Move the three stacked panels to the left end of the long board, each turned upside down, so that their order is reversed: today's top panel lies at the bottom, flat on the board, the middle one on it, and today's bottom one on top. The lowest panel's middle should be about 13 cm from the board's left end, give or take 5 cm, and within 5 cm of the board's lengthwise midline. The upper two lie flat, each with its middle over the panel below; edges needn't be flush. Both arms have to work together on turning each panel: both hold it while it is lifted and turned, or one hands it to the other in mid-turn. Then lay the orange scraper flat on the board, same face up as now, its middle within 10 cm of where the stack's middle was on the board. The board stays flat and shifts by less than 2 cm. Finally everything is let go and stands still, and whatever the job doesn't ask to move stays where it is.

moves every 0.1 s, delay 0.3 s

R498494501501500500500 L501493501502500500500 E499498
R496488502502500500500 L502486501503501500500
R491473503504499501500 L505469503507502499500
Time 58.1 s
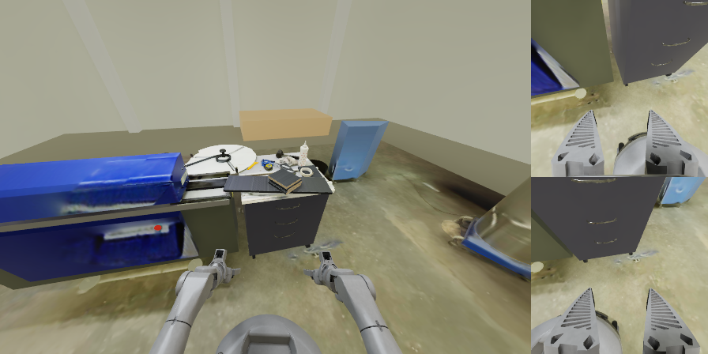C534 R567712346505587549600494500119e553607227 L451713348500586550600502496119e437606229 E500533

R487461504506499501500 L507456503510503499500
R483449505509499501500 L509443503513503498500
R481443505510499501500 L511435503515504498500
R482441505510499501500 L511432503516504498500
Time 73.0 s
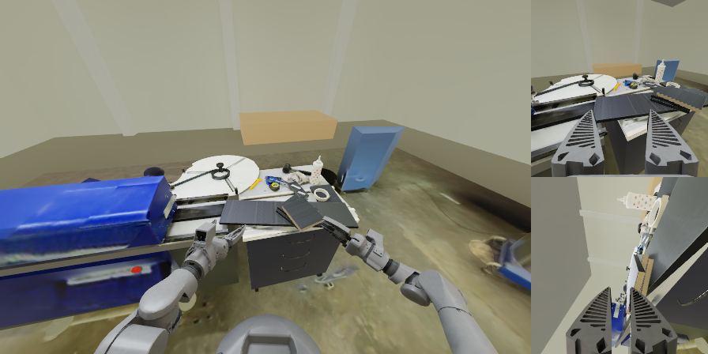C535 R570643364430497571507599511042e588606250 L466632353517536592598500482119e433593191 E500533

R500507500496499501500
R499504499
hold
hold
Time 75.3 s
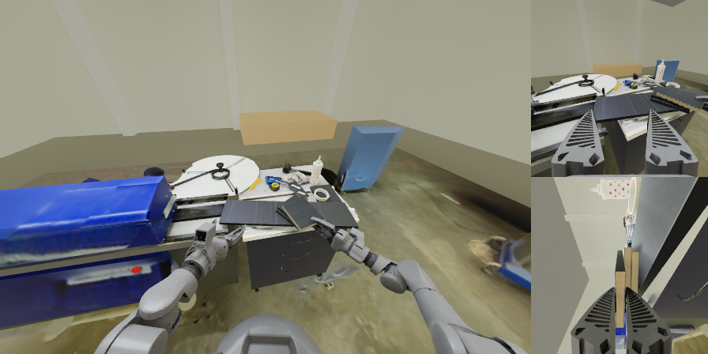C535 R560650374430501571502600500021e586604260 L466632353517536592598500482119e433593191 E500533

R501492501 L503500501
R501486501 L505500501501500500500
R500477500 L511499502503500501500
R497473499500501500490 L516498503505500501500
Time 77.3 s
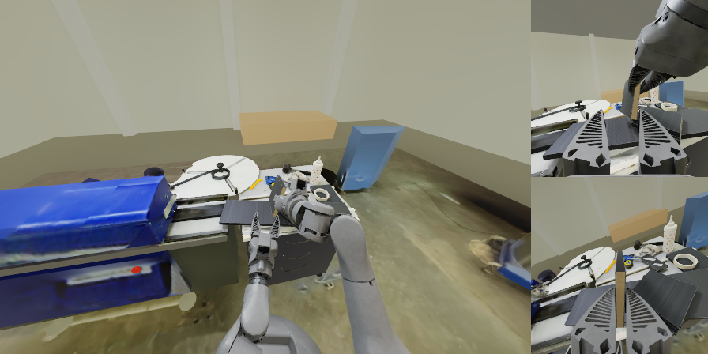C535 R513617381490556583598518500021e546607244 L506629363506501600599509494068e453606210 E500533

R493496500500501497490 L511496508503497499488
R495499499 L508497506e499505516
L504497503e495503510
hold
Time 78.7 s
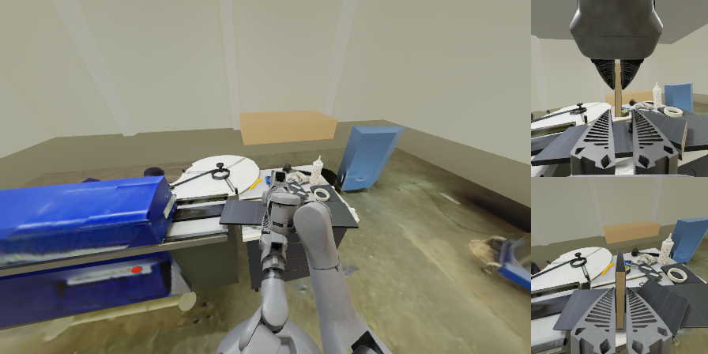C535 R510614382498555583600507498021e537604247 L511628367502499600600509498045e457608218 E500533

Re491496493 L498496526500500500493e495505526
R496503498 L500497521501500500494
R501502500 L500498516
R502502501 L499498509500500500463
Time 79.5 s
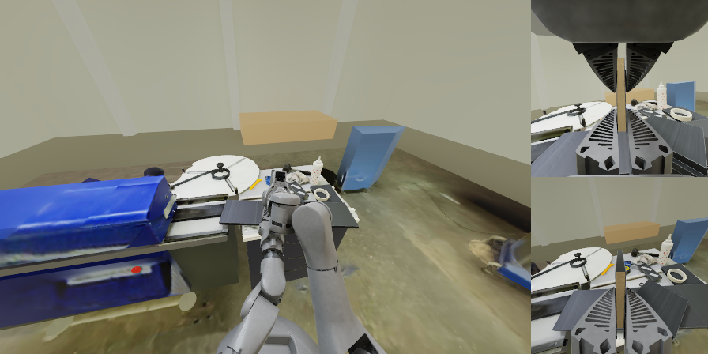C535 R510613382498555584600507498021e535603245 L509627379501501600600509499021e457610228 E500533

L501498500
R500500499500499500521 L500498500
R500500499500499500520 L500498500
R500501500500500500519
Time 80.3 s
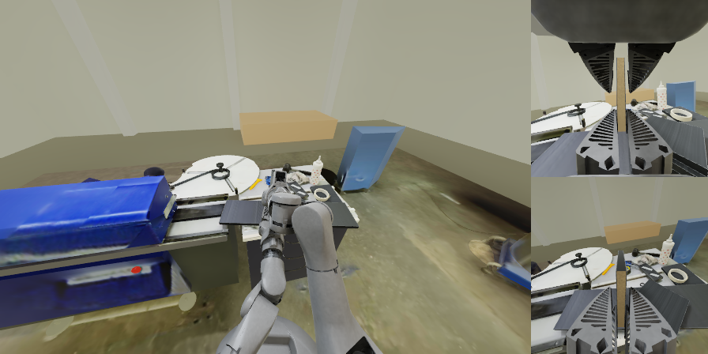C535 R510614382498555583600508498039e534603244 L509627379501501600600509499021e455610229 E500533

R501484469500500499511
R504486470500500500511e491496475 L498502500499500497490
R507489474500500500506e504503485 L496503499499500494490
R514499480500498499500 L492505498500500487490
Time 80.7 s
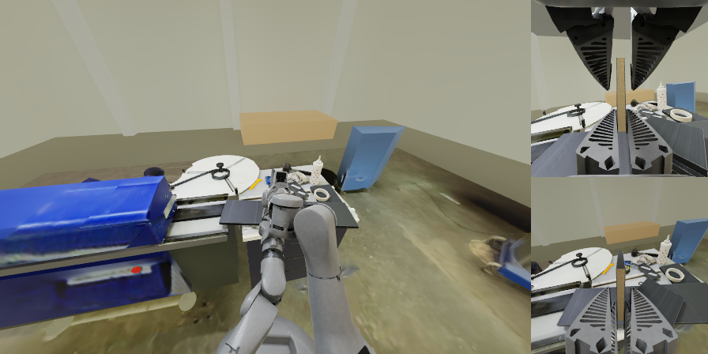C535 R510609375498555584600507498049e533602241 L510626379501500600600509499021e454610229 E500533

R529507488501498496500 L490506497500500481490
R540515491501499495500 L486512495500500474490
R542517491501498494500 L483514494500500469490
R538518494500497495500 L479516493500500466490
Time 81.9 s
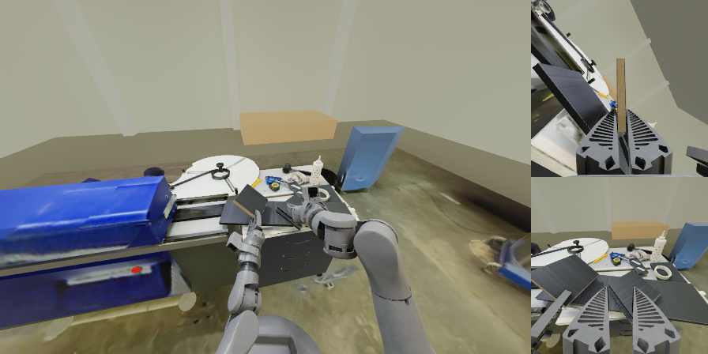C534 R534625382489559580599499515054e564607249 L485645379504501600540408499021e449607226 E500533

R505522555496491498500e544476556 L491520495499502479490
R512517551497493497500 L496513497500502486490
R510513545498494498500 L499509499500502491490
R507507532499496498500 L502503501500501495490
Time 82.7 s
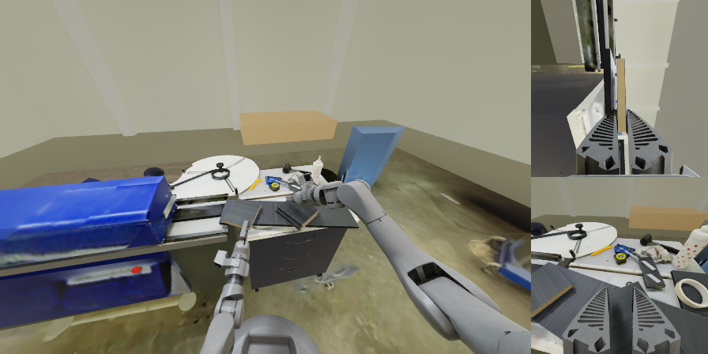C534 R537640411477567570595499533054e583597277 L478656377505501600501400501021e446607226 E500533

R503499503 L503499501e494500503
R502499502
hold
hold
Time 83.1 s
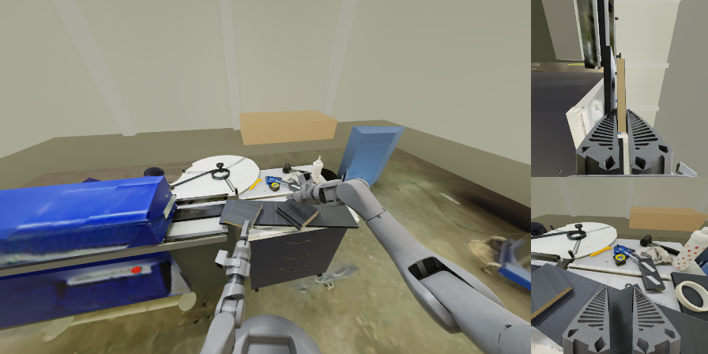C534 R537640412477567570594498533054e584595278 L479656377506501600500400501021e446607226 E500533

hold
hold
hold
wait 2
R498502504498498500500 L500504500
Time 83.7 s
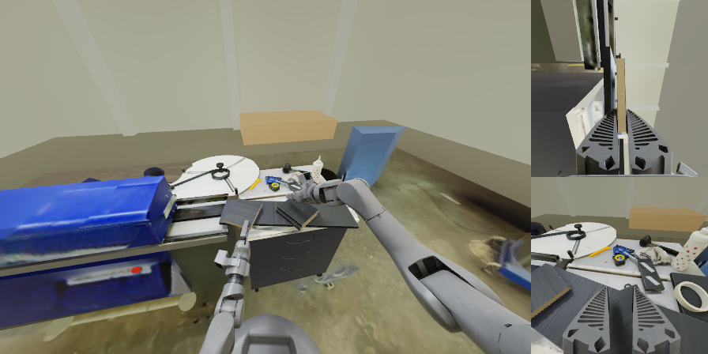C534 R538640412477567571594498533054e585594280 L479655377506501600500400501021e445607227 E500533

R496503508498496499500 L500508501
R492505520496493498500 L501510501
R490507529495491498500 L500508500
R492502534495492497506 L499504500500500500525
R492502532495493497506 L499502500500500500525
R493506522495496497500 L499501500500500500522
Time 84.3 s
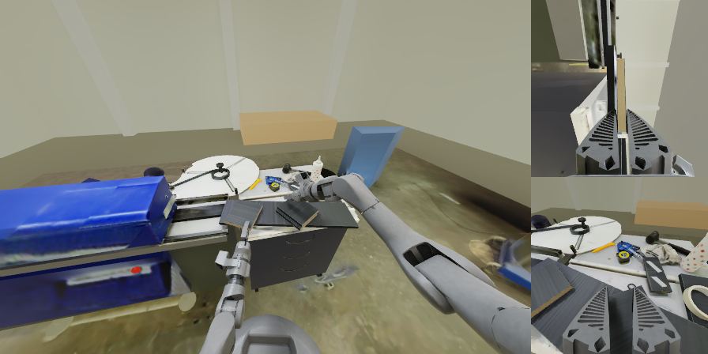C534 R534645417472572563591499542054e583589288 L480658377506501600500400501021e445608228 E500533

R496510514494499497500 L499503499
R496513505495499497500 L499504491
R496509503496499498500 L499504483
R501505497 L499503473
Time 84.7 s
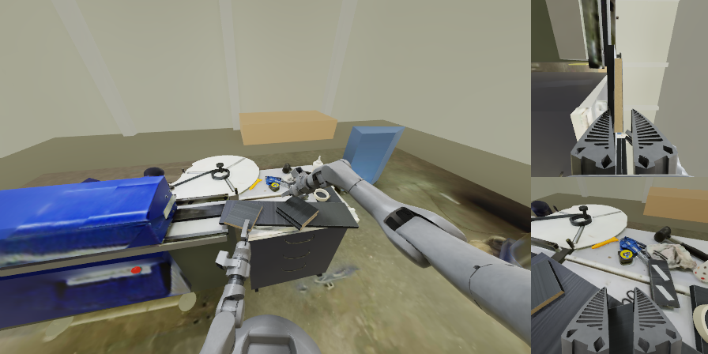C534 R533650425472579554588498548059e578579300 L479658378506501600500400501044e445607228 E500533

R506501493 L499502466
R512501487 L493498476499502500500
R517503484 L486493490499503501500
R520503484 L484490499500503501493
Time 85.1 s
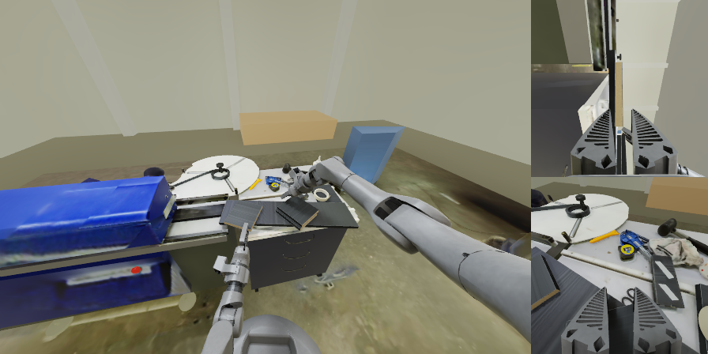C534 R533652424473581552587498549059e577577302 L478658368506501600500400501044e443606222 E500533

R521504483 L487491502500503500493
R521505482499502500500 L493496501
R520505481499503500500
R518506480499504500500 L502502498
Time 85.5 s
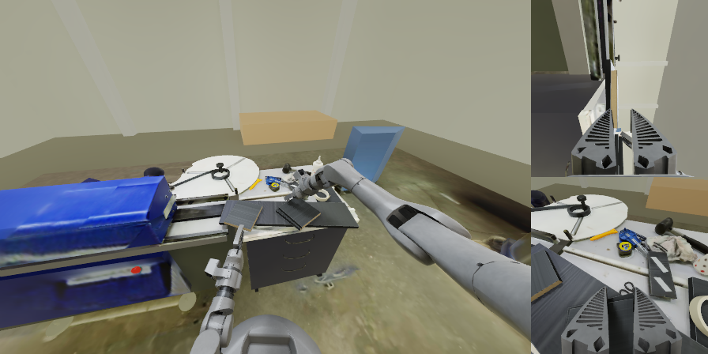C534 R539651420472581552587498549059e583580298 L472654368509500600501400500036e439604218 E500533

R517506479498505499500 L501502499
R514505480498504499500e514506487 L501502499
R511504482498503500500e514504488
R509498490501502501500
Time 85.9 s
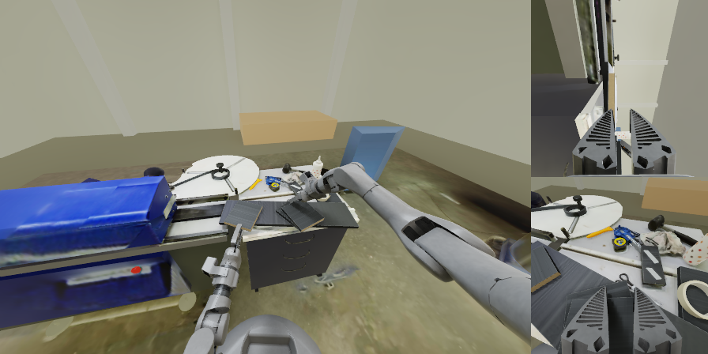C534 R546651413476581554590498543059e589583292 L472653368510501599501400500036e438604218 E500533

R504494495504501502500
R501486497507500504500
R501481498509500505500
R504484494508501509500
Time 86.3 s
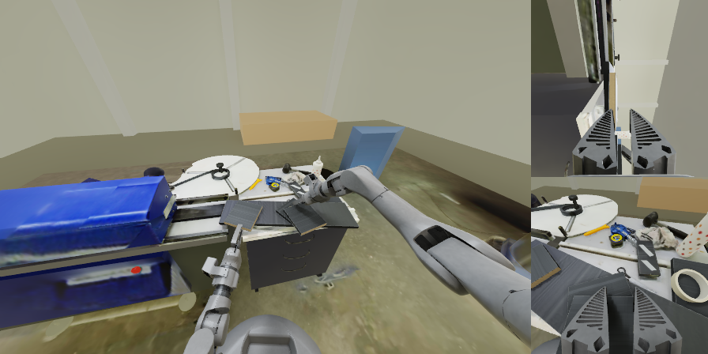C534 R548650410476579556591498541059e593585287 L472654368510501599500400501036e438604217 E500533

R505489488505502512500
R510497478501502517500
R512502472498502521500e525504460
R518506464496504527495
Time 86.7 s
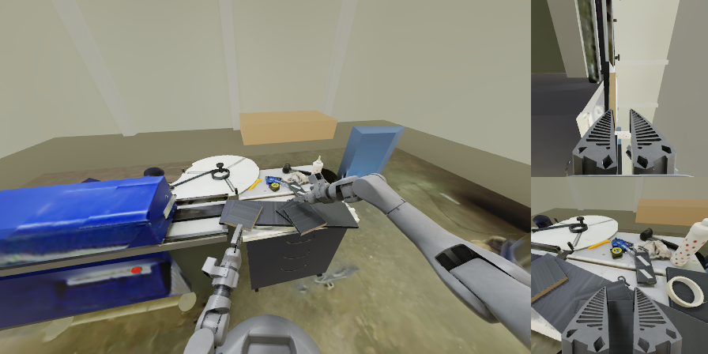C534 R549641409468569565592504540059e600588276 L472654368510501599500400501036e438604217 E500533

R523506459495505532495
R526511453494505535494
R526511452494505536500
R526510453494505536495
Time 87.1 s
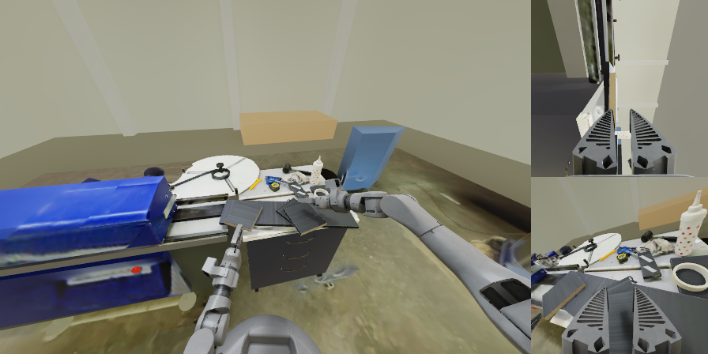C534 R555637396444549567582545535053e607591258 L472654368510501599500400501036e438604217 E500533

R525508454494505536500
R524505457494505535495
R523503461495505533500
R518504469495505527500
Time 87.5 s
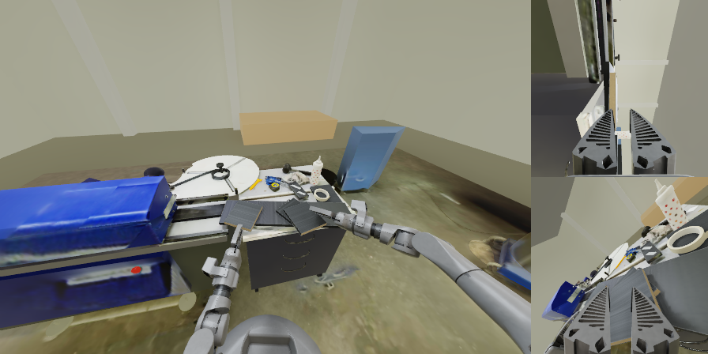C534 R564638378430520568550582528047e607594245 L472654368510501599500400501036e438604217 E500533

R513507475495504523500
R507515483492502518500e485509510
R504522491489501514500
R501525497488500511500
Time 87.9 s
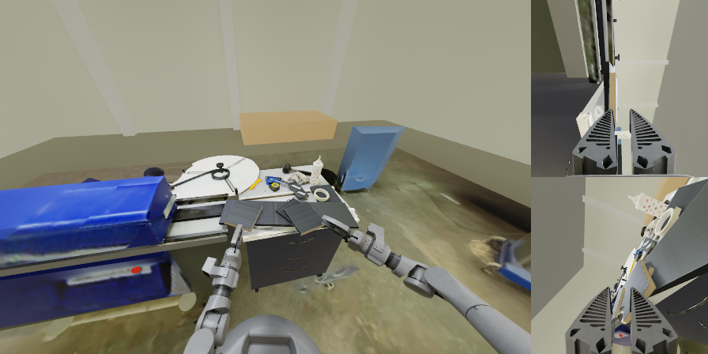C534 R571639367430499572521595522044e603597244 L472654368510501599500400501036e438604217 E500533

R500527500487500509500
R500518503491500506500
R499510502494500504500
R499503502497500503500
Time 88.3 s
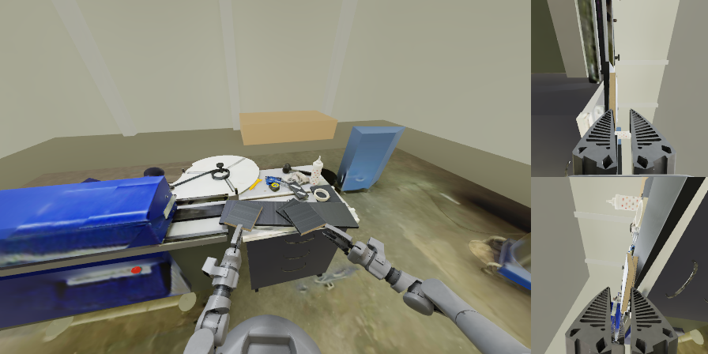C534 R572651364431500573505600504044e599599250 L472654368510501599500400501036e438604217 E500533

R498501500
R498499500
R498499499
R498500498
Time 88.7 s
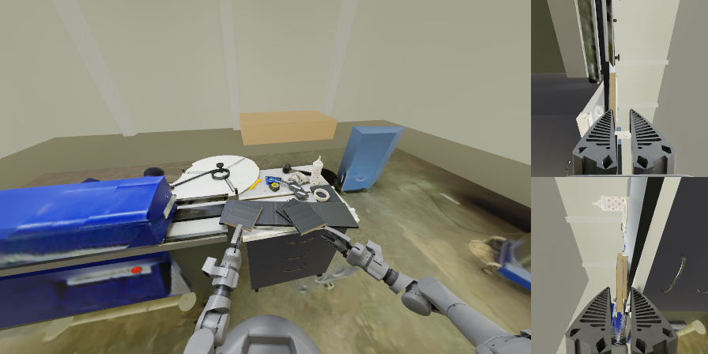C534 R573653365431501573502600500044e597599255 L472654368510501599500400501036e438604217 E500533

R498500498
hold
hold
hold
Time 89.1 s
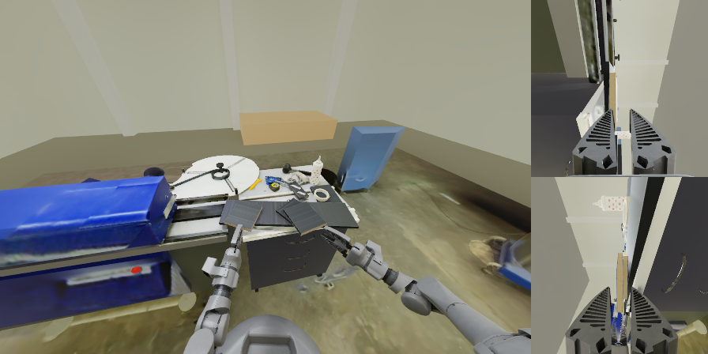C534 R572653365431501573501600500044e597599255 L472654368510501599500400501036e438604218 E500533

hold
R496500504500500500493 L501500506
R492500507500500500493 L503501511
R486500513500500499493 L503500518
R483498518 L502500522
R483496521 L502499520
R484495522 L501499517
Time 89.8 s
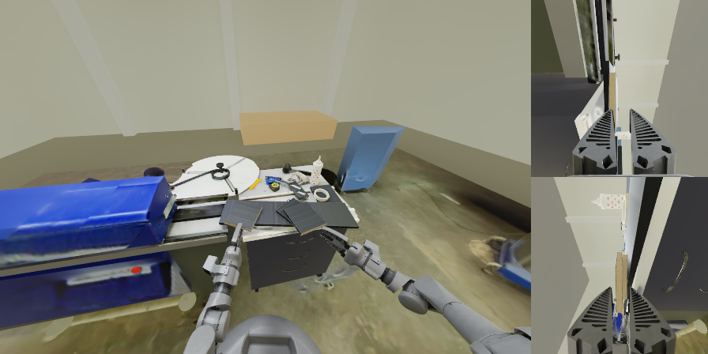C534 R568654367431502572502600499034e595600256 L472654372510501599501400501036e438605221 E500533

R487496519 L501497508
R490497515e492499514 L501495499
R495499509501500500467 L501491491
R499498504501500501467 L501490486
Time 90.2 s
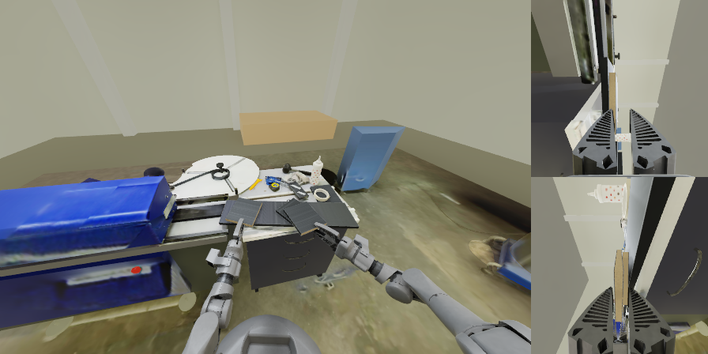C534 R562653374431501572502600500033e592600260 L473653377510501599501400501036e438606224 E500533

R501498503500500500480 L502488484500501502500
R501499502500500500480 L503488484500501504500
R501499502500501500480 L504489488500500508500
R502499501e503500497 L506491492501500511500
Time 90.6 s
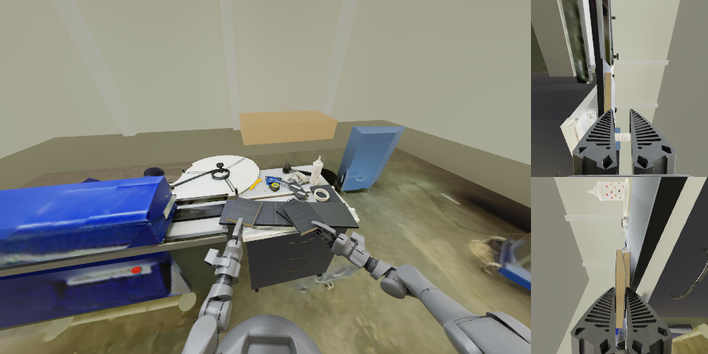C534 R561653376431501572502600500021e591600262 L473650373511501599501400501036e438605220 E500533

R502493501 L509490495502500515500
R502486500 L511490496502500518500e508499495
R500476500 L512488495503499521500e509499494
R498474498500500499490 L513487495503499523500
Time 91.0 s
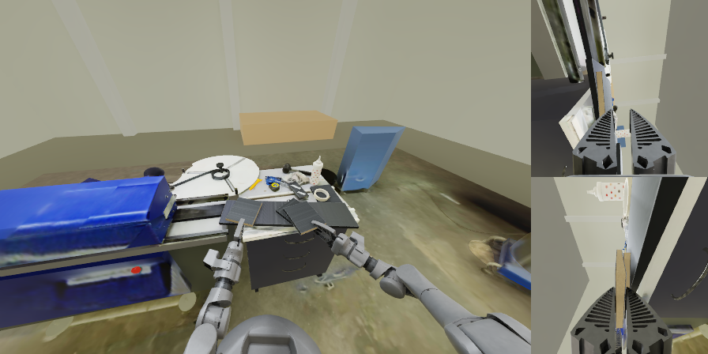C534 R561651376431501572502600500021e592601259 L477645369512501599520402498036e438603215 E500533

R491475498501500493490 L514485495503500525500
R485478498501500489490 L514484495503500526500
R476480500502502482490 L515484494503500526500
R469481502503503476490 L515483494503500526500
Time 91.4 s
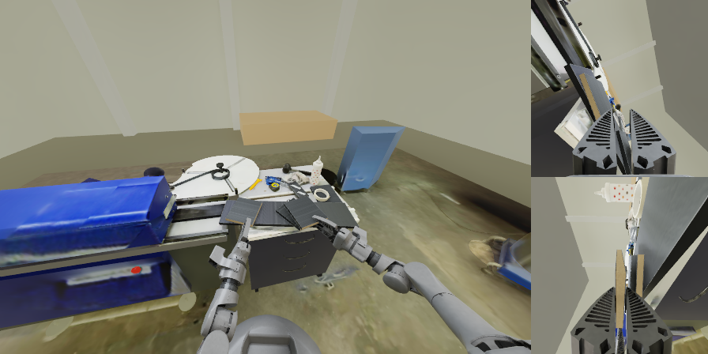C534 R560642377432504573506600501021e594601250 L482640368512500599547412494036e440603214 E500533

R461476503504503471490 L515483495504500526500
R457472505504504467490 L516484495504500525500
R456467507505505466490 L516485495503500525500e504498494
R453465506505504466490 L516484495503500525500
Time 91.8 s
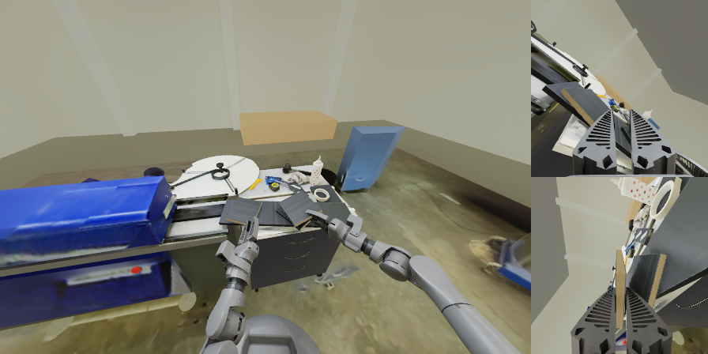C534 R547635380441529576546589502021e592603236 L489633365513500599580440490036e440603213 E500533

R454462509506503466490 L518489498502499523500
R455457513507504466490 L520491501502499521500
R458458514506504468490e452509553 L520494507502497519505
R461458514506503470490e401507540 L520495512502496517505
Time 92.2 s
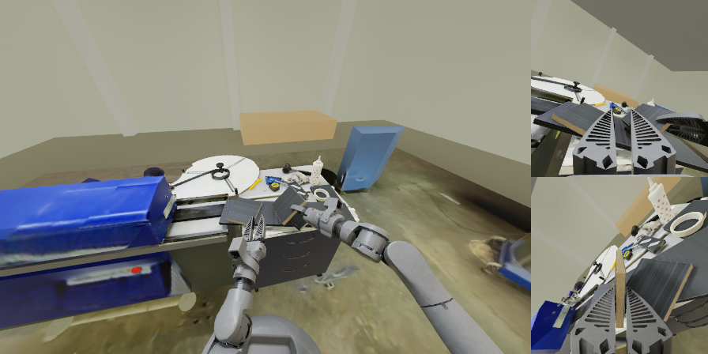C534 R528627382467552579584554500021e582606240 L496628363512499599595472488036e442603213 E500533

R467463513506502477490 L520498514501495514506
R463475504502501482490e393486503 L520498514501495513500
R470484500500500489490e433485501 L518499513501496511500
R479489500500500495490 L515499511501497509500
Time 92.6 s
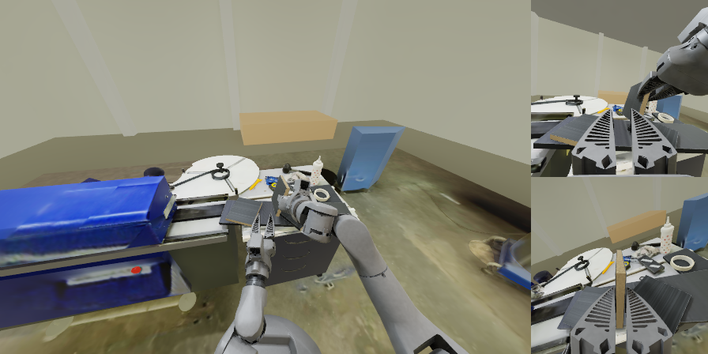C534 R519617387492554583598519498021e562607251 L502626366507499600600494493041e447604216 E500533

R490494500 L511499508501498507500
R497496500 L508499505501499504500
R500498499e490497494 L505499503
R500498499e490497494 L503499501
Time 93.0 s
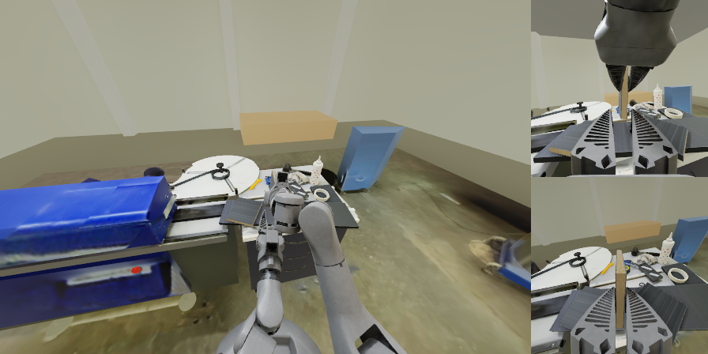C534 R510613388498555583600508497021e539603253 L508626370502498600600508498043e453606221 E500533

R497499498 L503499500
L503499500
R503498500 L503499500
R502498500
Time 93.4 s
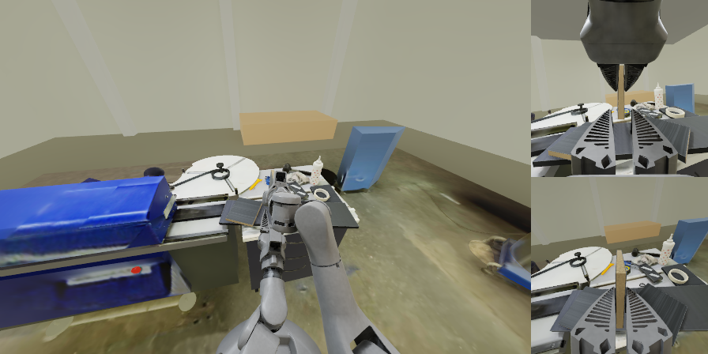C534 R510613387498556583600507498021e537603252 L508626371502497600600508498043e453606223 E500533

hold
hold
hold
hold
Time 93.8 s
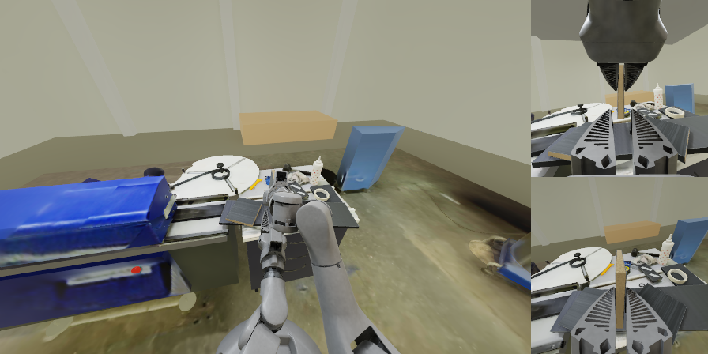C534 R510612388499555583600507497021e537603252 L509625371502497600600509498043e454606223 E500533

hold
L500498504498499500500
L500495509497498501500
L499493519
Re491497495 L499495527499499500500
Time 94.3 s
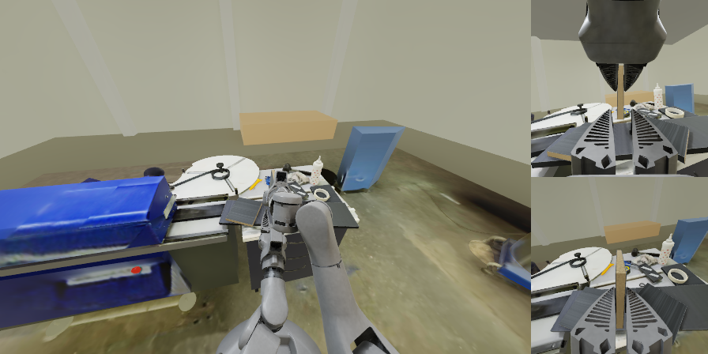C534 R510613388498555583600507497021e537603252 L509626371502498600600509498043e454606224 E500533

Re489496494 L498498527499499500493e496505528
R497501499 L499499523500499499493e493505527
L498499514501500500460
L498498505501500500465
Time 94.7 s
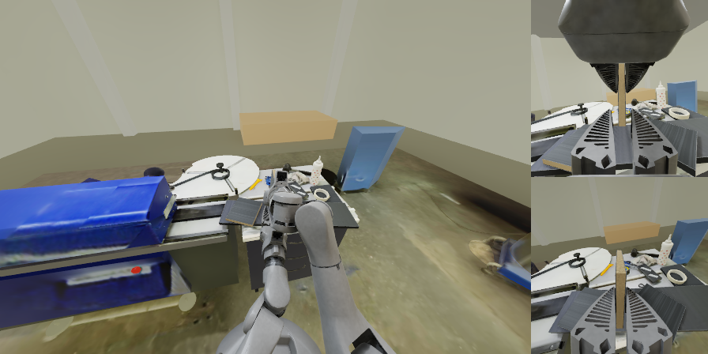C534 R510612388498555583600507497021e536602251 L510624379500501600600509500040e456607228 E500533

L499498501500500500481
Re494498496 L499499500500500500481
Re493497496 L500499500500500500481
hold
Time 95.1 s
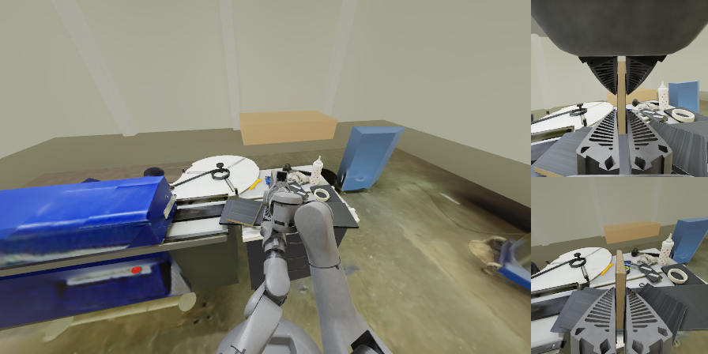C534 R510612388499555583600507497021e534602250 L509624383500501600600510500019e455608233 E500533

R500500499500500500520 Le493501504
R500499499500500500520 Le492501505
R500499500500500500518
L498498501
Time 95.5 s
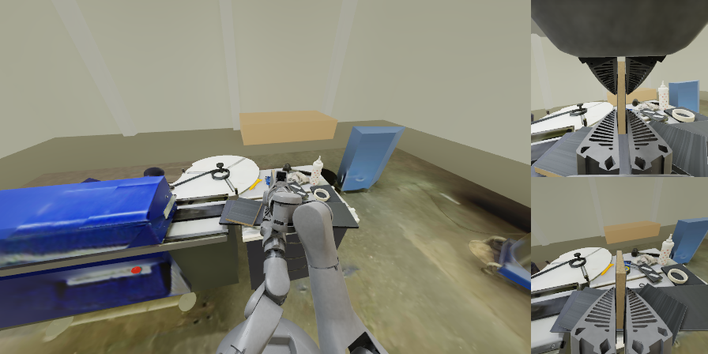C534 R510613388499555583600507497022e533601250 L509624383500501600600510500019e455608233 E500533

R501499495
R501496490
R501488478500500499511
R501483469500500499511e485494475
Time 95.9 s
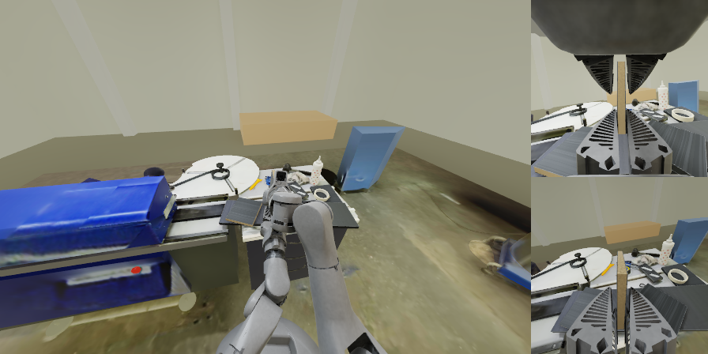C534 R510612387498555583600508497039e532601249 L509624383500501600600510500019e454608234 E500533

R504486469500500500511e489495474 L499501499500500497490
R503490472500499501506 L497502499500500494490
R515500481500499499500 L492504497500501487490e492500497
R527508488500498496500 L489508495500501481490e491500494
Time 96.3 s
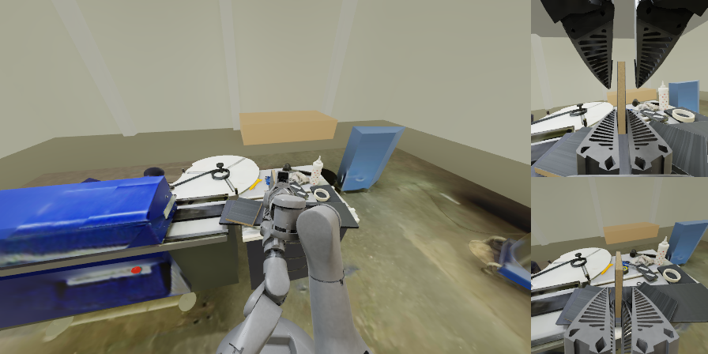C534 R511607378499555584600507497051e531601244 L509624383500501600600508500019e453608234 E500533

R540514492501499494500 L483508494501501474490
R542516491501498494500 L481511492501501469490
R538518494500497496500 L478513490500500466490
R534518498500496496500 L478514490500500465490
